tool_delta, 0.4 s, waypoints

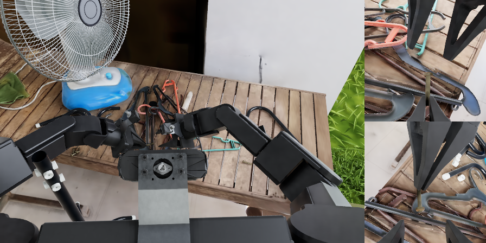R -66 695 557, -81 57 11, -21 -47 86, 38. L -125 709 547, 73 65 21, 29 -1 -96, 3. Camera 802, 0 74 67, 100 0 0

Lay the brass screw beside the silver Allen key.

R500500500500500500502 L507499496501501501497
